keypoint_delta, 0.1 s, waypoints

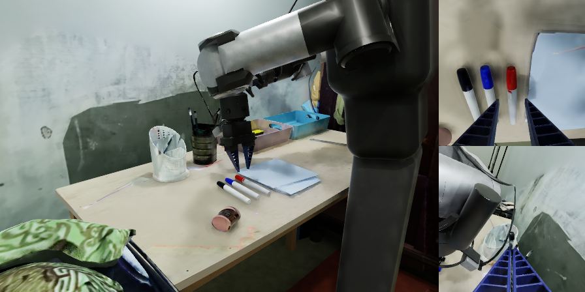R 39 139 1100, -87 14 -47, -48 -42 77, 5. L 68 383 934, 10 98 -14, 81 0 59, 38. Camera 435, 0 32 95, 100 1 0

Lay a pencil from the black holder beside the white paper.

R527516506506516501509513487 L501495505502501503495500498
